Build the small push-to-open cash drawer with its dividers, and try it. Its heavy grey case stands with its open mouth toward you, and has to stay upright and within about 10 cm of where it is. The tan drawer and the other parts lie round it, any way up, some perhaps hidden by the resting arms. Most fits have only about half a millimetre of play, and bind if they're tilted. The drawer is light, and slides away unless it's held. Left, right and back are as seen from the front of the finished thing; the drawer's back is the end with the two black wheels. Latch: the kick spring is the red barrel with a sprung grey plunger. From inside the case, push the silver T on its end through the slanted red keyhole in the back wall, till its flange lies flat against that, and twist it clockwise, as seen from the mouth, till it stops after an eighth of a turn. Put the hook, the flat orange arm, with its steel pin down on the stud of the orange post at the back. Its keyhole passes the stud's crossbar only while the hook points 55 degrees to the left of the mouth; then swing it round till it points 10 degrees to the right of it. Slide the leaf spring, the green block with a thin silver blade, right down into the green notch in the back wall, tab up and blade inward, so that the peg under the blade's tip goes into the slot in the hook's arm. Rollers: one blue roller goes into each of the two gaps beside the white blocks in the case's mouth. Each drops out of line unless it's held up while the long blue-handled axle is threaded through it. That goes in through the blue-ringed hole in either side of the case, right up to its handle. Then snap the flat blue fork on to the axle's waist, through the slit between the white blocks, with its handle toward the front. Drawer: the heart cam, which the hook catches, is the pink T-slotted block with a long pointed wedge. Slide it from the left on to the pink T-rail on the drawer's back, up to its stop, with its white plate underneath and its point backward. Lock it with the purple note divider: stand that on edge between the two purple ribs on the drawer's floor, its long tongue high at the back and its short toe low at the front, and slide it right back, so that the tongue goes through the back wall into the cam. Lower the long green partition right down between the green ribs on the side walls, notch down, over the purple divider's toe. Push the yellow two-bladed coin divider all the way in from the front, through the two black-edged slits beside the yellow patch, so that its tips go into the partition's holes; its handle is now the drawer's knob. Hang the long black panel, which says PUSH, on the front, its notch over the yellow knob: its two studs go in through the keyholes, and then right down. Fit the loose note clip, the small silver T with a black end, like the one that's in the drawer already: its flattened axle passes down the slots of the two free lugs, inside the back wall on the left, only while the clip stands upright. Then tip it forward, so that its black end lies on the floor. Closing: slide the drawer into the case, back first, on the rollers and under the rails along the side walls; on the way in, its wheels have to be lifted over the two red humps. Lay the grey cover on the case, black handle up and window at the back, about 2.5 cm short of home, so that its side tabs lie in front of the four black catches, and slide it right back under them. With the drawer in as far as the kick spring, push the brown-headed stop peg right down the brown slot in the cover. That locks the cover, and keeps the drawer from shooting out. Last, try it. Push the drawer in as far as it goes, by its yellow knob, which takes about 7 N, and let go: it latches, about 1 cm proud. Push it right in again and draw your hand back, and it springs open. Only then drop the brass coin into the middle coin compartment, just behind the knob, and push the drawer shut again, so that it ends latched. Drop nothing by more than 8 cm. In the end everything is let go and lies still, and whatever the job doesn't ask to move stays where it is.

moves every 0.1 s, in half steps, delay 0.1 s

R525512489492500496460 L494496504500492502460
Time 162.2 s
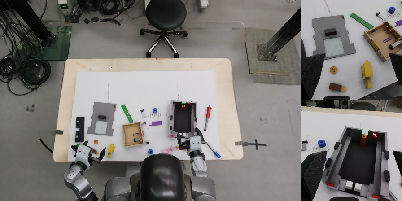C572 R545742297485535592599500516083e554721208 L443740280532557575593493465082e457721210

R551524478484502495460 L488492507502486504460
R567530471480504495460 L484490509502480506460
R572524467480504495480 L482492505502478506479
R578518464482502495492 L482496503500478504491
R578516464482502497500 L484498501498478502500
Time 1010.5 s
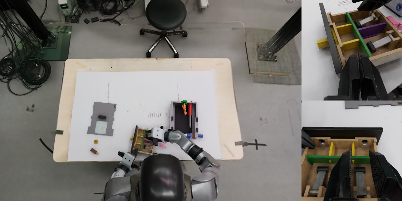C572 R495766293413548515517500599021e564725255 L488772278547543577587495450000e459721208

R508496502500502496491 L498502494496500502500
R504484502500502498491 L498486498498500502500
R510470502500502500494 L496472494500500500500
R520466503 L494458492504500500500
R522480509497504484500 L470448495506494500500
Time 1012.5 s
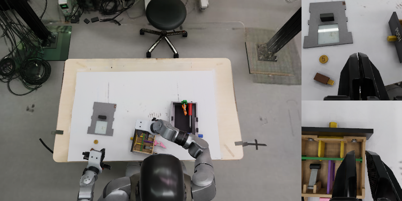C572 R492765299449586508515500599012e551716273 L448752277519559578598498478000e445698201

R523514519501508484500 L469454523506494502500
R523510515502508490500 L473456523506496502500
R519506517504506492500 L471454523506496502500
R517504515504506494500 L475458521508496502500
R515502515504506494500 L479462519508498502500
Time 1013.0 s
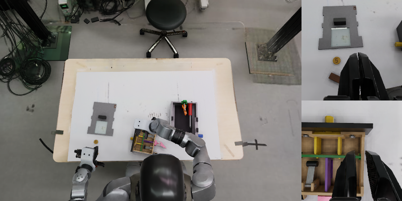C572 R493767300455589507516501599012e548715275 L442746278515561578598497483000e443694202

R515502515504506496500 L483466519508498504500
R515502515504506496500 L485468519506500504500
R515502515504506496500 L485470519506498504500
R515502515502506496500 L485470517508498502500
R515502515502506496500 L485470517508498502500
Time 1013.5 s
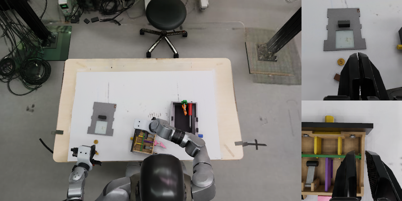C572 R493767299455589507516501599012e548715275 L439743280514561578599497484000e442692203

R517502515504506496500 L487472517508500504500
R515502515504506496500 L489476515508500504500
R515502515504506496500 L491478514508500504500
R517504515502506494500 L493480512508500504500
R517504515502506496500 L493480512508500504500
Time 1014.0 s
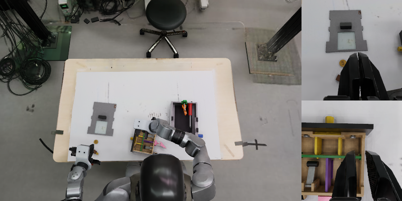C572 R492767299455589507515501599012e548715275 L438742280514561578599497484000e441691203

R517504517504506494500 L493480512508500504500
R515502515504506496500 L493480512508500504500
R517504517504506494500 L493480512508500504500
R517502515504506496500 L495480514508500502500
R517502515504506494500 L495480514508500502500
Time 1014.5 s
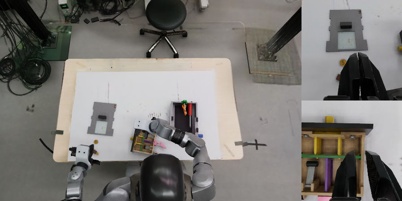C572 R492767299455589507516501599012e548715275 L438741280514561578599497485000e441691203

R515502515504506496500 L496484510508500502500
R519504515502506494500 L496486510506500502500
R515504515502506496500 L496486510506500502500
R517504515504506496500 L496486510506500504500
R517504517504506496500 L496488510506500502500
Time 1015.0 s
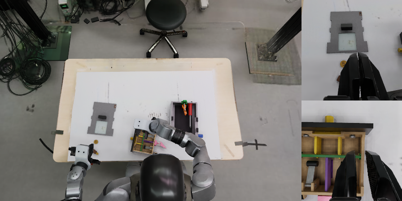C572 R493767299455589506516501599012e548715275 L438741281514561578599497485000e441691203

R515502515504506496500 L496488508506500502500
R515504515504506494500 L496488508506500502500
R517504515504506494500 L496488508506500502500
R519504515502506494500 L496488508506500502500
R517504515502506494500 L496488508506500502500
R517504515504506494500 L496488508506500502500
R517504515504506494500 L496488508506502502500
R517502515504506496500 L496490508
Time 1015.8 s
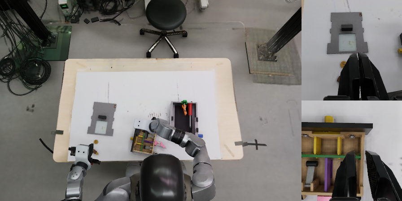C572 R493767300455589506516501599012e548715275 L438740281513560579599498485000e441691203

R517502515504506496500 L496492506
R515502513504506496500 L496494504
R517504515502506494500 L498494504
R517504513502506494500 L498494504
R517504515502506494500 L498494504
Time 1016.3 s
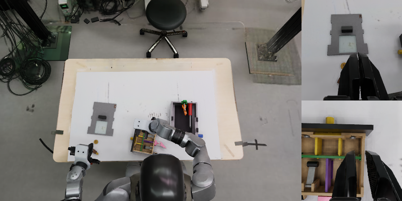C572 R492766299455589506515501599012e548715275 L438740281514559579599498485000e441691203

R517504515504506494500 L498496504
R517504515504506494500 L498496504
R517504515504506496500 L498496504
R517504515504506496500 L498496504
R515502513504506496500 L498496504
R515504513502506494500 L498496504
R517504513502506494500 L498496502
R519506515502508494500 L498496502
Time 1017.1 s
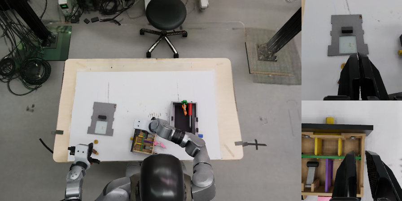C572 R492767299455589506515501599012e547715275 L438740281514559580599498484000e441691203

R517504515504506496500
R517504515504506496500
R515502513502506496500
R517504513502506494500
R517504513502506494500
R513520519504508494500
R509532524506508494500
R509530524506508494500
R511530521504508492500
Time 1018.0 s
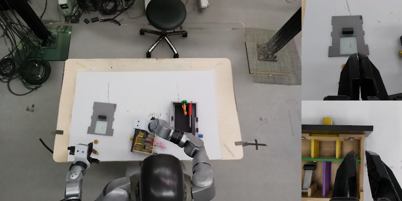C572 R491769300455589507516500599012e546716274 L437739282514559580599498484000e441691203

R511528520504508492500
R509528518504506492500
R515522519504506494500
R515520517504506494500
R511518518504504494500
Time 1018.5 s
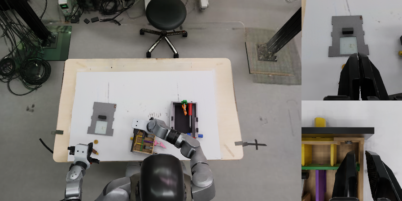C572 R490773301456589508518500598012e543716274 L437739282514559580599498484000e441691203

R511516516504504494500
R515516515504504494500
R513514515504504494500
R513512513504504494500
R515510513504504492500
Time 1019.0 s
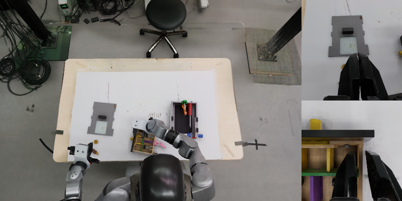C572 R489776302456589508518500598012e541716273 L437739282514559580599498484000e441691203

R517506515504504494500
R517506513504504494500
R517504513504504494500
R519504513504504494500
R519504513504504494500
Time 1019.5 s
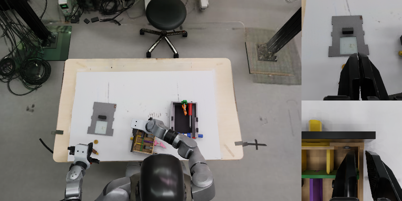C572 R489776302456589508518500598012e540716273 L437739282514559580599498484000e441691203

R517504513504504494500
R519506513504504494500
R519506513504506494500
R519506513504504494500
R519506511502504494500
R519506511502504494500
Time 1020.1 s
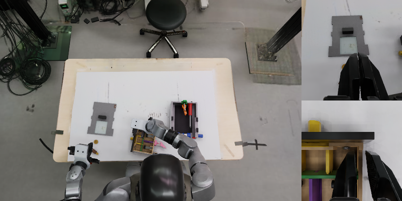C572 R489776302456589509518499598012e540716273 L437739282514559580599498484000e441691203

R519506513504506494500
R519506511504504492500
R516506507502502492500
R516506505502502492500
R514504509502504494500
R515504511504504494500
R515504511504504494500
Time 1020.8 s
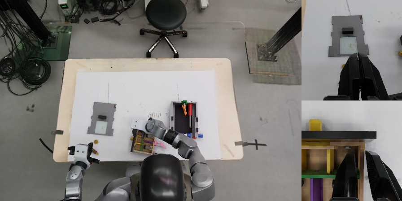C572 R489776301457590508517499599012e540716273 L437739282514559580599498484000e441691203

R515504511504504494500
R514504509502504494500
R514504509502504494500
R515504511502504494500
R515504511504504494500
R517504511504504494500
R517504511504504494500
R517504511502504494500
R519506511502504494500
R519506511502504494500
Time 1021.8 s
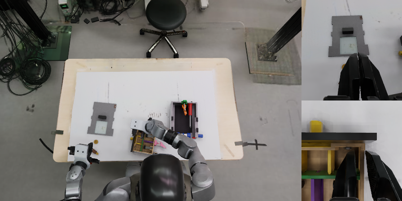C572 R488776301456590508517499599012e540716273 L437739282514559580599498484000e441691203

R517506513504504494500
R517506513504504494500
R519506513504504494488
R517504511504504494488
R517506511502504494495
R517506511502504494495
R519506511502504494496
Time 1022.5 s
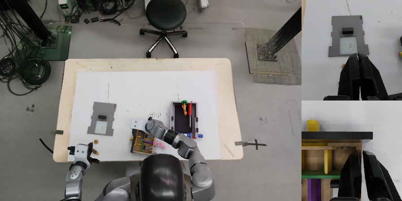C572 R488776301456590508517499599005e540716273 L437739282514559580599498484000e441691203

R517506511502504494495
R517504511502504494495
R519506513504504494495
R517506511504504494496
R517504511504504494496
R517504511502504494495
R516506509502504494496
R517506511502504494495
R519506513504506494496
R519506511504506494496
R519506511502504494495
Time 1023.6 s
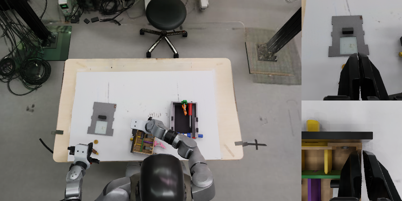C572 R488776301456590508517499599005e540716273 L437739282514559580599498484000e441691203

R517506511502504494496
R519506511502504494496
R517504513504506494496
R517506511502506494496
R512492509502504496496 L523496521494508496500
R508480506502502498496 L544492540490518492500
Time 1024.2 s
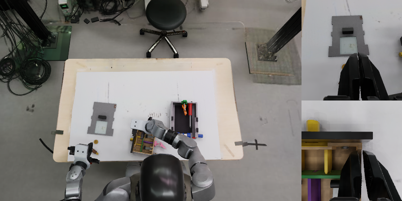C572 R489776301457590508517499599005e541716273 L438739282515559579599498483000e440691206

R504474504 L554490547487520489500
R508460500502496500496 L556490543485522487500
R514448495502494502496 L560492543483524485500
R516450497502494502495 L550494536485520487500
R520442489502490502495 L551500530483518487500
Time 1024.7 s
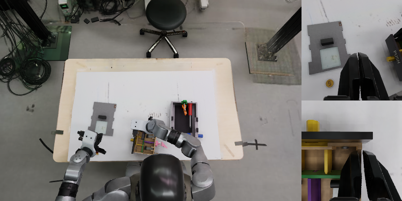C572 R489769300455589507512498599005e544715274 L450737292533564569593490465000e433688217

R527432487504486502496 L559502529481522485500
R532442492506488500495 L549502526483518489500
R527442487506484502495 L549506522481518487500
R531436484506480502495 L557508521481522485500
R532444492506486500496 L547502524487520487500
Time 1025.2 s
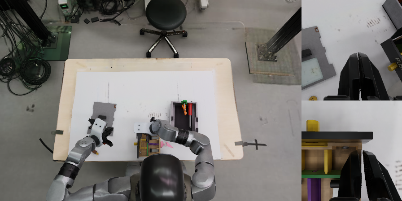C572 R494757295453588503499496600005e553712277 L463735300550568555584479450000e429685233

R527442483506478504496 L541516512479514485500
R533440478506474504495 L550534502469518485500
R532452490508480504495 L540532496474520495500
R523454481506476504495 L536530498474522499500
R529452479506470504495 L550520508476528495500
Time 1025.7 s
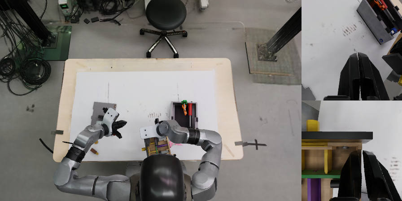C572 R500746288451587494477494597005e562704278 L477737304566566536570462440000e431693248

R528462491506480502495 L543510512484522497500
R525468483504476504495 L538514508484522497500
R529468479504470502495 L553514510482526493500
R528474491506478502495 L545502516490520492500
R523478487506476502495 L539510510488520495500
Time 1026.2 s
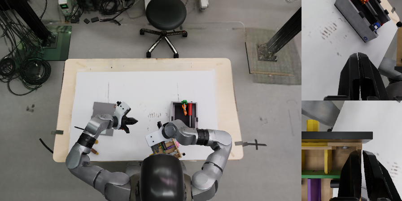C572 R506739282452586484457492590005e569699278 L490738306576563515554450433000e437700260

R529480483506472502495 L553508510486526491500
R541482476506466498495 L574506508483534487500
R539484476508464500496 L570514503481534489500
R526490493506478500495 L546510502490522494500
R526496493506478500495 L542512500492520494500
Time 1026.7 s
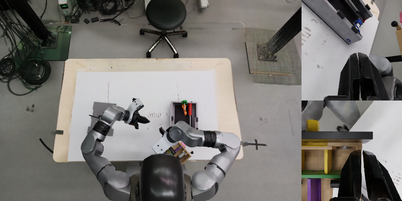C572 R512735273457586472434492575005e574694275 L504742306583555489534436431000e448703272

R531502488506474498495 L554512493490526490500
R528504495506482498495 L548506498492522492500
R530508493504478498495 L520498505500512498500
R533512488504472496495 L498492510
R543522484504466494495 L504488508506504500500
